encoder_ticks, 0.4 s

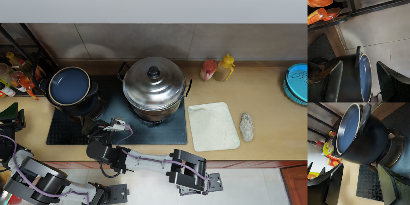R joints 71 109 74 26 60 60, 294 221 231, 98 18 -7, 6 -61 -79, 61. L joints 58 104 61 43 46 -76, 376 551 239, 98 20 0, 5 -24 97, 61. Camera 6 1 938, 44 -5 -90, -11 -99 1
2857,3287,2892,2349,2732,2728,61,2703,3232,2748,2534,2575,1186,61

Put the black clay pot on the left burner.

2859,3291,2891,2422,2741,2777,60,2704,3232,2748,2527,2575,1188,60
